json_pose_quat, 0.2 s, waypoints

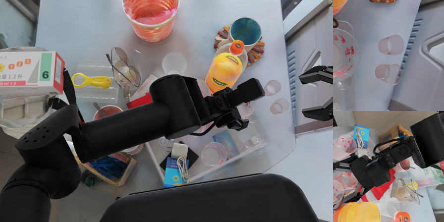R 294 -301 290, 7 79 -61, 93 -27 -25, 78. L 330 -212 92, 15 -62 -77, -97 -24 0, 79. Camera 159 20 898, 23 -3 -97, -14 -99 0
{"right": {"position": [0.294, -0.301, 0.290], "rotation": [0.349, -0.749, -0.492, -0.275], "gripper": 0.078}, "left": {"position": [0.330, -0.212, 0.092], "rotation": [0.211, 0.740, -0.580, 0.268], "gripper": 0.079}}

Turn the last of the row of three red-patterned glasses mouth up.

{"right": {"rotation": [0.349, -0.749, -0.491, -0.274], "gripper": 0.079}, "left": {"position": [0.328, -0.202, 0.103], "rotation": [0.211, 0.740, -0.579, 0.270], "gripper": 0.081}}
